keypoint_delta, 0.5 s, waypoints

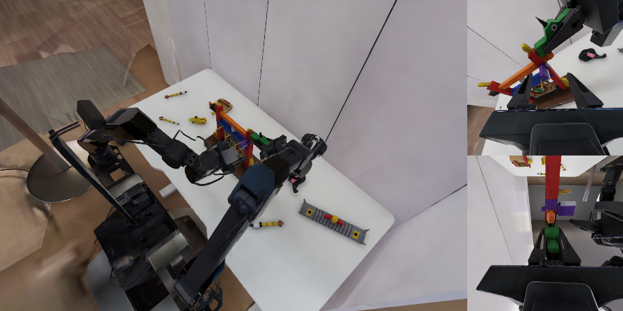R 80 656 518, -64 23 73, -75 2 -67, 22. L 16 681 493, 74 24 63, 43 55 -71, 69. Camera 900, 0 82 57, 100 0 0

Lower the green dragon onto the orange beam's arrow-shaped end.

R502501500484502485517501515 L500500500502503496498498503
